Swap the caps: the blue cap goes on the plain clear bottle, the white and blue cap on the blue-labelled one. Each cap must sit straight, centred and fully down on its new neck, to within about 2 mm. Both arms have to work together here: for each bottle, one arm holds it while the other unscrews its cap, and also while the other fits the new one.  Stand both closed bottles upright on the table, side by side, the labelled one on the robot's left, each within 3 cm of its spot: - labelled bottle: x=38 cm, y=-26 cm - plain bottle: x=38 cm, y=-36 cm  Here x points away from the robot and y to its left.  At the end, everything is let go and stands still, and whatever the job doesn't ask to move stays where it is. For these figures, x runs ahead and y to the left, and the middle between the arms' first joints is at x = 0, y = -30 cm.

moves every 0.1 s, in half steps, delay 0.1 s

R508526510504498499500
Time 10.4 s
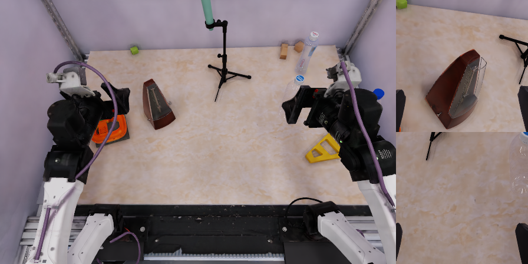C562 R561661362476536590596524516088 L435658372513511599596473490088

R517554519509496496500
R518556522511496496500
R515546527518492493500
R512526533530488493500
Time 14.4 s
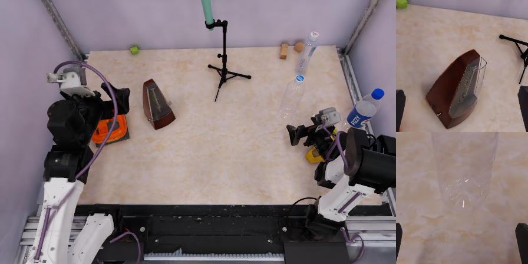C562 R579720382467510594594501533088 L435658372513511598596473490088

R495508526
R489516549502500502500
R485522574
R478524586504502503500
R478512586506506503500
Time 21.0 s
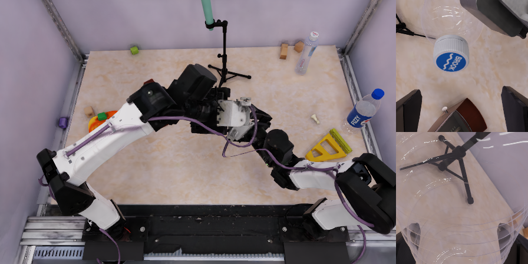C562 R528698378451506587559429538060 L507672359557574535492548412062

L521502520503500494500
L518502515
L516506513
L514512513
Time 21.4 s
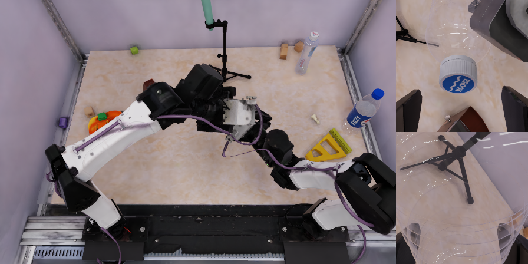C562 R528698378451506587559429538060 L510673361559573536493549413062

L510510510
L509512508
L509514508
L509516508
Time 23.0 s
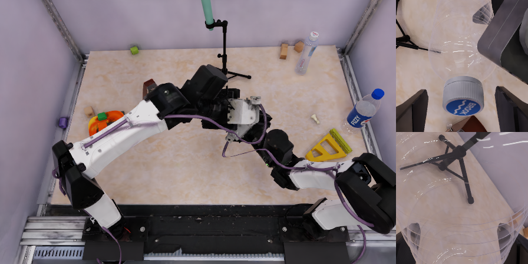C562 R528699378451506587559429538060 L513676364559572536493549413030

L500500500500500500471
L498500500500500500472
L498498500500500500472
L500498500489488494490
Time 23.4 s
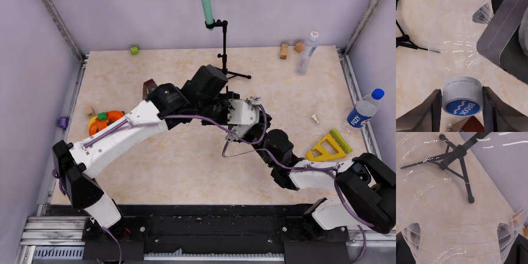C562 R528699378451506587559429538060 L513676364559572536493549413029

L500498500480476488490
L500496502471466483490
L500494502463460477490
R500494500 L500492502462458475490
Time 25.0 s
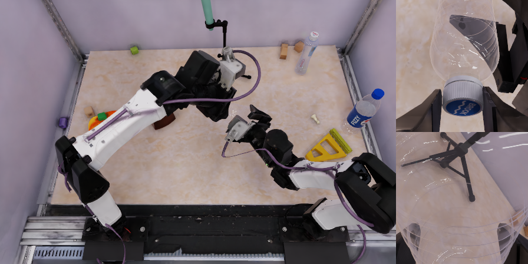C562 R528699378451507587559429538060 L512676365559572537565484426029

L496492499460456476490
L494494499460456476490
L494496499458456476490
L494498497458456476490
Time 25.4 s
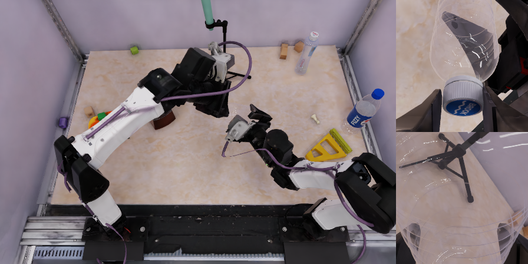C562 R528699379452506587559429537060 L512675366559572537576465445029

L492500497458456476490
L489494494469466482490
L486486489480478488490
L480474484491488494490
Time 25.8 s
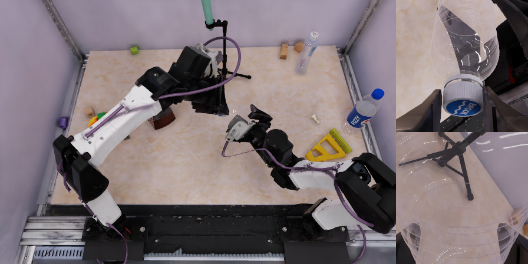C562 R528699379452507588559429538060 L511676366559572536580452464029

L473466481495494495490
L466458476
L460452473
L463458477
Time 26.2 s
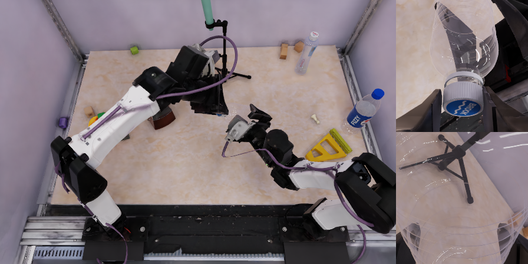C562 R527699378451505587559429538060 L510674365559572536580450469029

R504504501 L469466482
R504504501 L478470486
R504506501 L479470490
R504506501 L481470491
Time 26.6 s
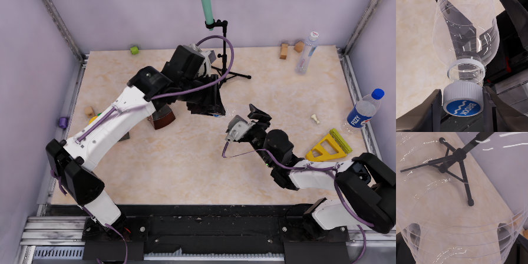C562 R527698378450505587559429538060 L508673363559573535581449469029

R504506501 L481470491
R504506501 L485468493
R504506501 L492470497505500497490
R504506501 L500478500505502497490
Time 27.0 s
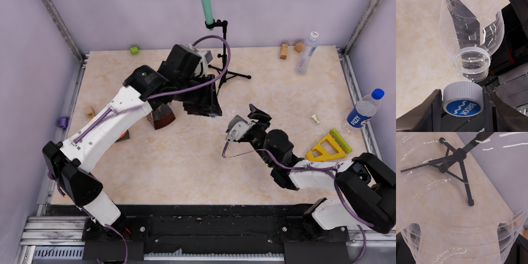C562 R527698378450505587559429538060 L506671362558573535581450471029

R504506501 L504494501
R504506501 L504506501
R502506500 L504510503
R502506500 L504510503
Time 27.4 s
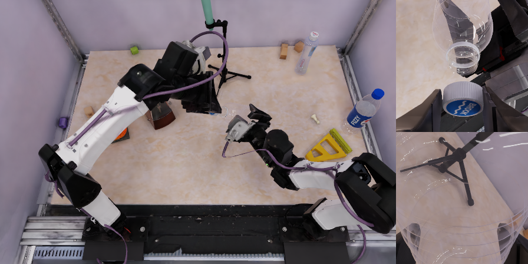C562 R527698378451505587559429538060 L506668362560572536580449470029

R502506500 L504508503
R502504500 L502508502
L502508502
L502508502
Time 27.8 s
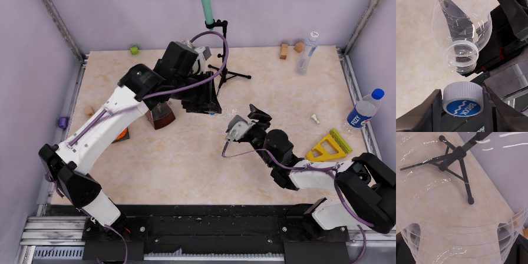C562 R527699378451506587559429538060 L506668362560572536580449469029

L502508502
L502508502
L502508502
L482504489497502504490
L462500475497506508490
R505502507499502506490 L444522461495512515490
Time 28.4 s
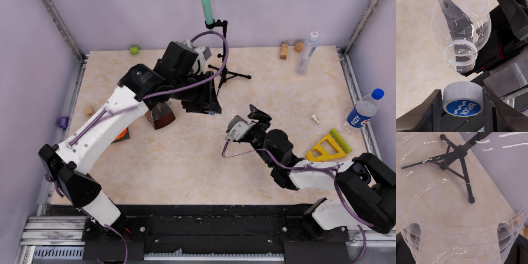C562 R527699378451506587559429538060 L505668362560572536580449468029

R510508514496504511490 L432540449494516521490
R515512521495504517490 L427554440495520526490
R511510520495504515490 L444538449496518520490
R510512524494504519490 L445540454496518520490
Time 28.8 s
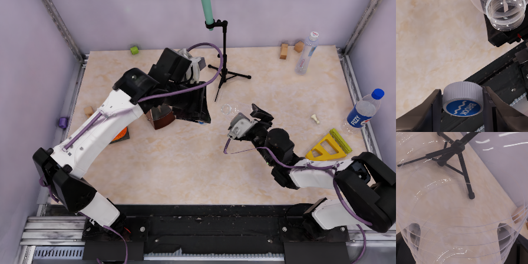C562 R531701381455507589564433537060 L496676356554579529583457464029

R510512526494502523490 L443544455496520520490
R516512535493504529490 L434558447496522524490
R509506530495502526490 L445542456496518520490
R506502532497502528490 L447544456496520520490
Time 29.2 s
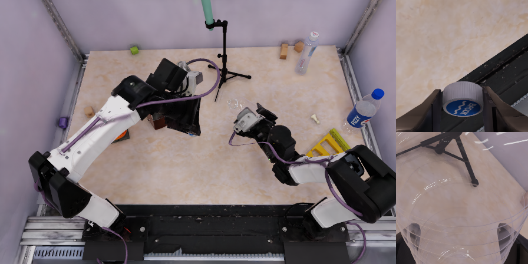C562 R535705385459508591572441537060 L489685351547585522583465457029

R504496535496502532490 L446548460498522522490
R511500543496504534490 L439562456495524526490
R516506546494506535490 L438570458495526530490
R516508546493506537490 L439574465496526532490
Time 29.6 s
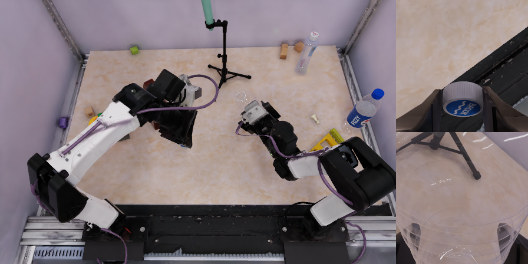C562 R538706389463507592579451536060 L484692347542589516581470450029

R513506541494504535490 L445566470499524530490
R514506545495506538490 L447570476498526534490
R516508548493506539490 L454576484498528536490
R511508541496504534490 L462568487498524532490
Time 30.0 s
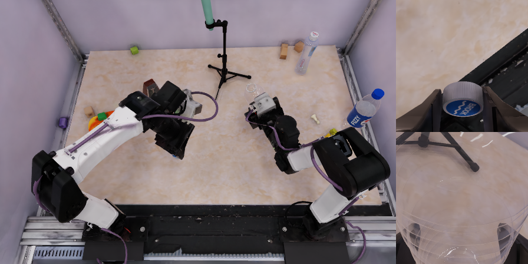C562 R543710396469507595589468532060 L477703344531595509578480440029

R515510543494504535490 L465582492496526536490
R517512544493506537490 L470586497495530538490
R513510541494504533490 L478572498498526532490
R513520539494504531490 L478580498496526532490
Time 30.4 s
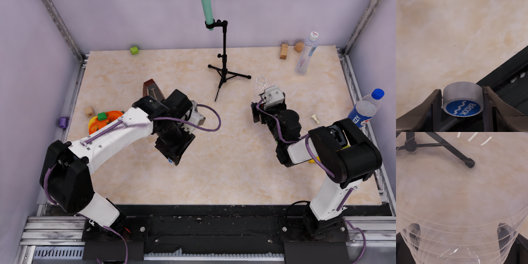C562 R547713403474508596595484527060 L473715343516599502572489432029

R512528537494502531490 L476582498498526532490
R510528534495502528490 L478574500499524528490
R506538523498500520490 L480584498499520526490
R496542513502498513490 L480584496500516520490
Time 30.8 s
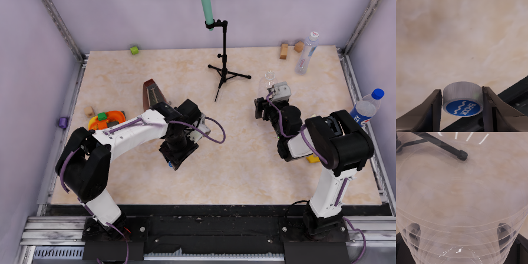C562 R551719407477511597597497523060 L472727344506600498566495425029

R488536508506496509490 L485582495501510514490
R491530506507496505490 L489578496502508511490
R491514504506494503490 L492560497503506509490
R492514501 L496546499503504507490
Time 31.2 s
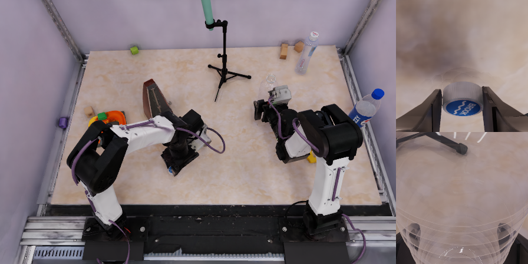C562 R550723408477507597597500523060 L470739344502600497563497423029

R492514499500494500529 L494528497503504507490
R494514499498496500529 L493516493501502506490
R494514499498496500527 L492512490501502506490
R496510499 L492512490501502506490
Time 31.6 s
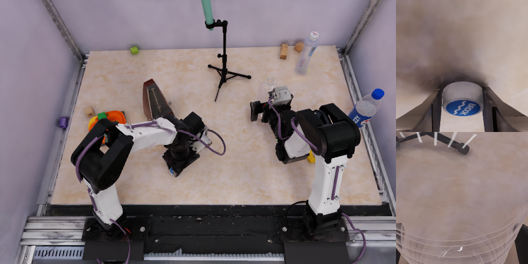C562 R550724408476508597597500524087 L471741344502600498563497422029

L492512490501502506490
R498496502 L492512490501502506490
R500494502 L492512490501502506490
R509488475 L492512490501502506521
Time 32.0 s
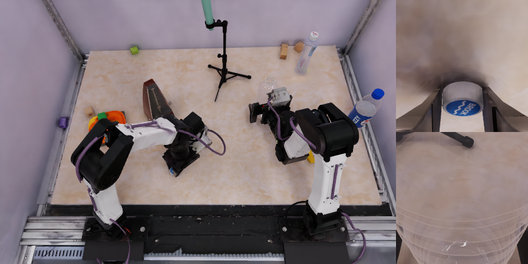C562 R549725408475508596597500525087 L471741344502600498563497422029

R516484444500500500500 L492512490501502506521
R516488444 L492512490501502506520
R519476430 L487496496503502509500
R519462430504500501500 L487478496501502508500
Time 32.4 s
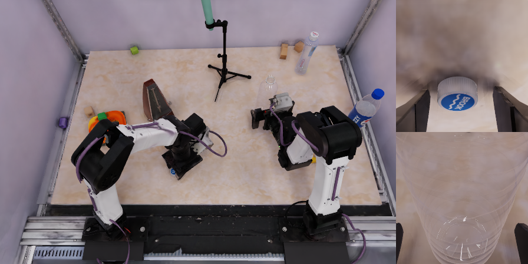C562 R551725401475510596597500525087 L472741343502600498562497422048

R522470423 L487468496501502508500
R539474428496504499500 L486452498501502506500
R556478437492506501500 L488436498501500506500
R564492438486508499500 L494426499
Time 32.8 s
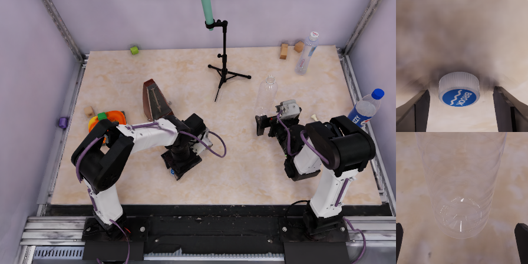C562 R556720391476509597597500524087 L471739343500600497562498421049

R573508442480508500500 L496436499
R573526446472508499500 L493452495
R579540445465508500500 L489466492
R553546453467504500500 L489472492
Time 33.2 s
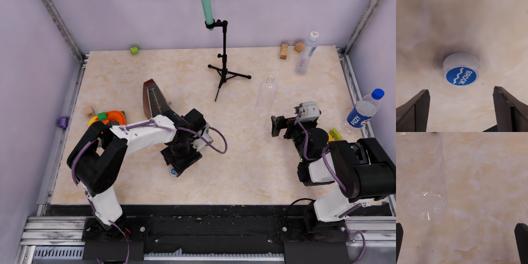C562 R568715386483510598599501517087 L471735344501600498562498421049

R550550450467502500500 L493472495
R552558446465500500500 L494474497
R566556441465502502500 L498480500
R550544450474502499500 L498490500
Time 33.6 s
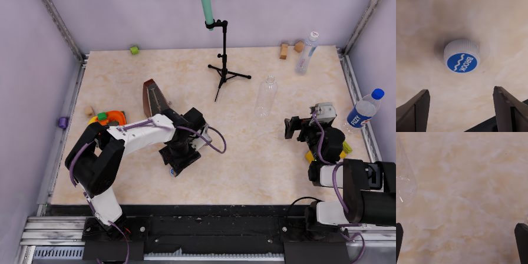C562 R582715382490518598599504509087 L470731343499600499562499421049

R541544451478498500500
R544548449480498498500 L498504498
R563542446482502499500
R545534453486500498500 L502504500
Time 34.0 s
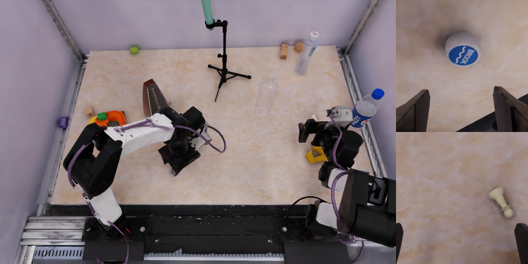C562 R594717377496522597600505503087 L470731343499600498562499421049

R536530456492496499500 L502504500
R540528456496496497500 L502504500
R557528453498500498500
R541524463
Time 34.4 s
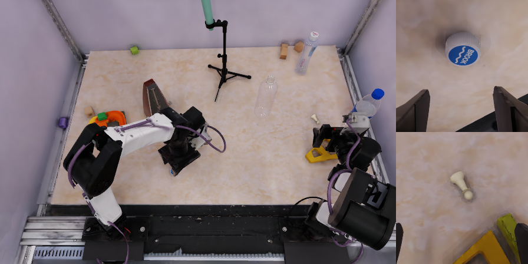C562 R605718372501523597600505498087 L470731343499600498562499422049

R536516468505496495500
R536508470511496494500
R544508469513498494500
R542506471512500492500
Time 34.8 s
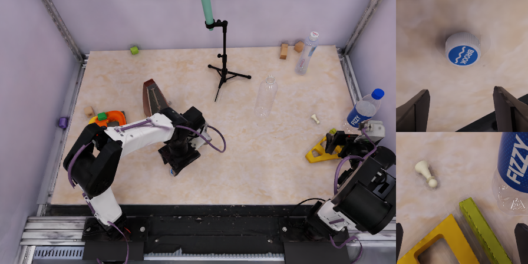C562 R615720367506520598600506493087 L470731343499600498562500422049

R513498484510494492500
R508494487510494492500
R508496487507494493500
R515502484505498495500
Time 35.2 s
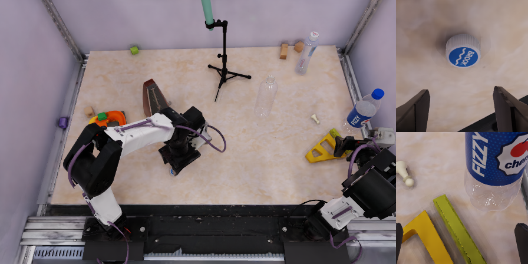C562 R620719365506514599600503493087 L470731343499600499562500422049

R512504488505498497500
R510500492505498497500
R509500494
R511498494504498499500
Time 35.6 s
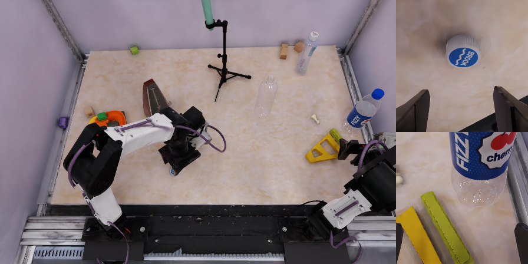C562 R623720363508512599600502492087 L470731343499600499562500422049

R511498494
R507502495502500500500
R501504496
R496502499
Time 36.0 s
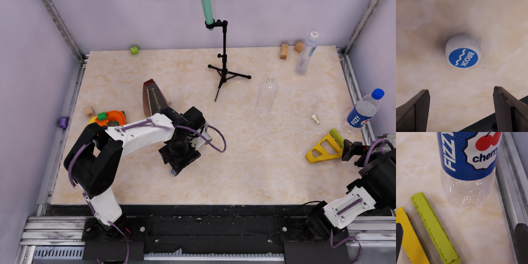C562 R625719363508510599600500492087 L470731343499600499562500422049

R494506499
R494508499
R494508497
R494508497
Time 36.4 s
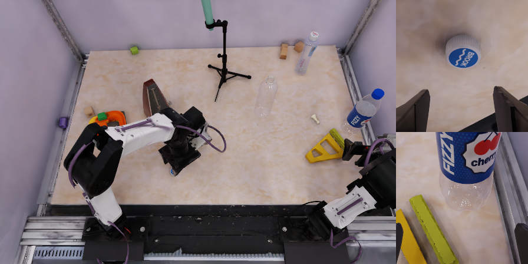C562 R625718363508509599600499492087 L470731343499600499562500422049

R494508497
R496508497
R496508497
R496508497
R496506497
R496506499
R498504500
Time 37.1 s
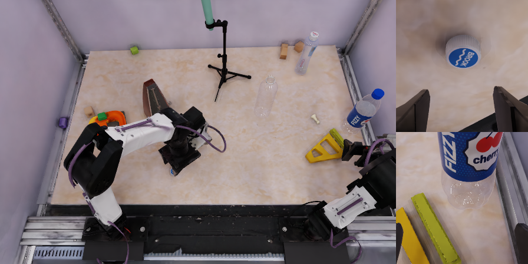C562 R625719363508510599600501492087 L470731343499600499562500422049

hold
hold
R505508519
R511514541502500500500
R522518561
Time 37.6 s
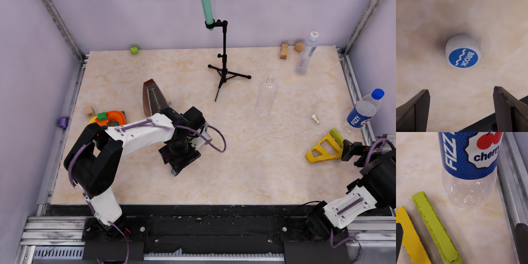C562 R625721363507511599600503493087 L470731343499600499562500422049

R532506581507502493500
R538488584511506486500
R538482584513508486500
R532480581513508486500
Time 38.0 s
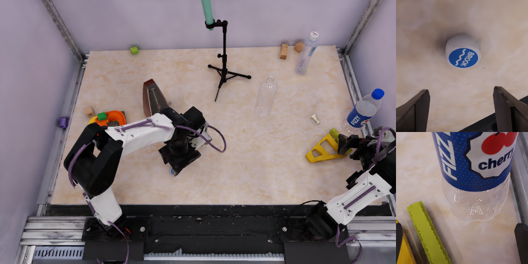C562 R626726374504512599600506496087 L470731343499600499562500422049

R530478583512508488500
R526478580510508490500
R525478578510508490500
R521482555507508493500
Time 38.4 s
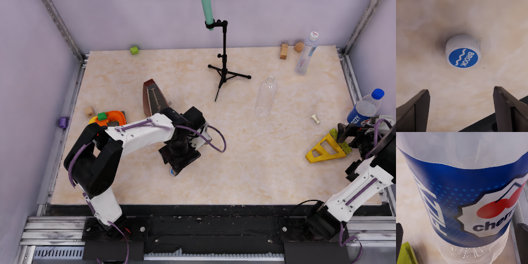C562 R628725386504509600600503496087 L470731343499600499562500422049

R519488532505508495500
R516492515505508497500
R512490512505506497500
R510490512505506497460
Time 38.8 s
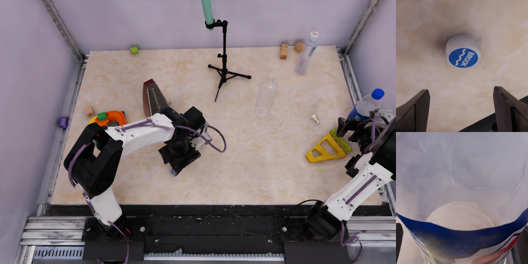C562 R629726388505509599600503495087 L470731343499600499562500422049

R510486512505504495460
R510484512505504495460
R506486509505502495460
R503490507503500494460
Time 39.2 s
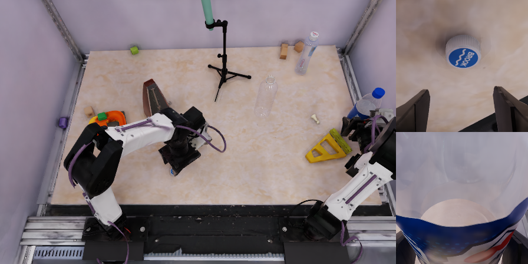C562 R630725389507508599600503492061 L470731343499600499562500422049

R502492502503500496460
R498464502
R494434501503498496490
R492432501
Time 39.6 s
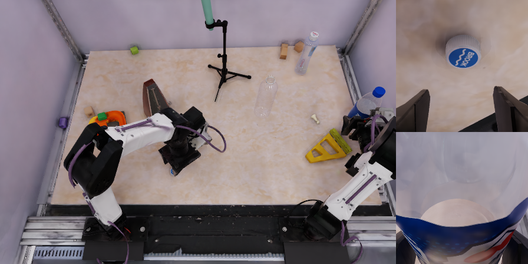C562 R630723390508508599600502492061 L470731343499600499562500422049

R464436496504494491490 L497486495505506497500
R437464491500490488490 L496470489509510496500
R411490484496486489490 L496456487512516492500
R430498481494488489490 L501452494514514490500
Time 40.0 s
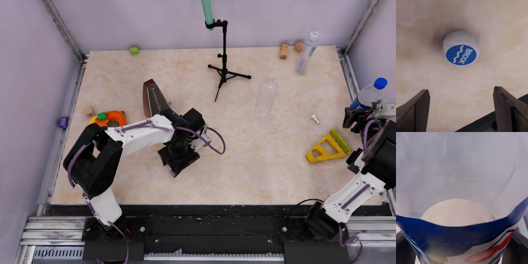C562 R623713390503503600600497497061 L469730341499600499560500420049

R435492480497490483490 L499440494516518489500
R433492480500490480490 L494436489518520489500
R411496478500488478490 L491428480520526489500
R430496481499490482490 L493436484516522491500
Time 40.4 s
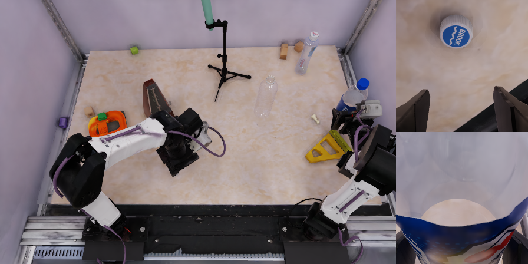C562 R611712389496503600599491504061 L470722340505600507554503416049

R436486482504492478490 L499436492518522491500
R436480482507492475490 L504438499516522491500
R418484479505488472490 L510428502520524489500
R434486482504490476490 L513432506518520489500
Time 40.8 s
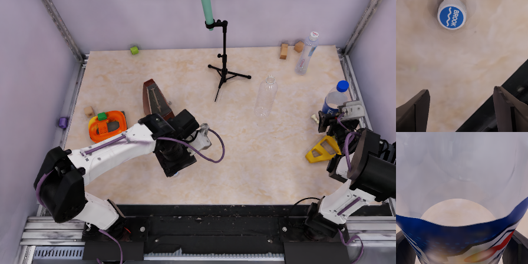C562 R598710388488502599598482512061 L469716338509599511545506411049

R440486483506492477490 L521420516523522486500
R438494481504494476490 L529416521523522484500
R421498478502492476490 L532410524526526482500
R441496479502494478490 L527422521523522484500
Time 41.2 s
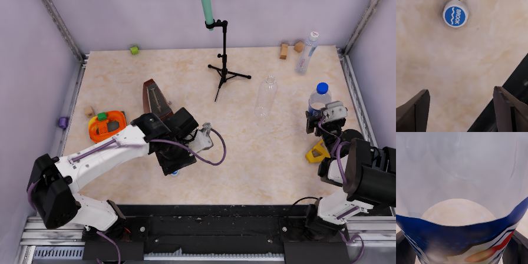C562 R586707386481499598594472518061 L472708339516597517537511408049

R446494482502496478490 L529418521523522484500
R447504480498496477490 L533416522523522484500
R425512478496492475490 L540406527526526482500
R443516479496494479490 L534418524523522484500
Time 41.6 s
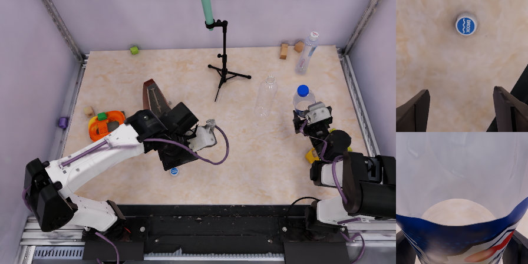C562 R574702385473496596590463523061 L476699341523595523528516405049

R449516481496496477490 L534420524523522484500
R449518481494498477490 L534418524523524484500
R429514477497494473490 L542406528526526482500
R447512480498496477490 L538418527523522484500
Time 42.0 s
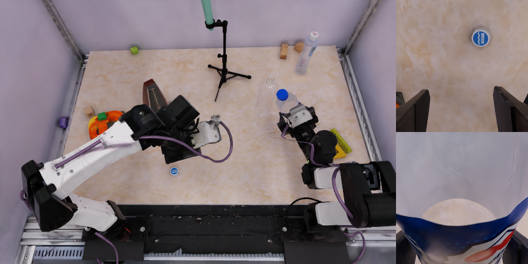C562 R561701383466497594584455529061 L480691344530591528519523405049

R454512486498498475490 L540420527523522484500
R453512488498498475490 L540424527521524485500
R431502486501494472490 L547414531523526484500
R448494493502496476490 L544424524519522483500
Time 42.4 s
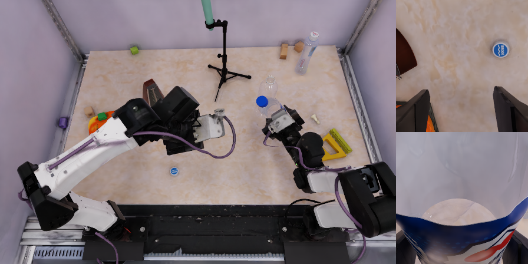C562 R550703381460501592578447534061 L484682348537587533512531406049

R450486497504496476490 L545424522519524483500
R450486497504498476490 L547424521519526483500
R428488491505492472490 L555412524522530482500
R444492494504494476490 L547422519520526481500
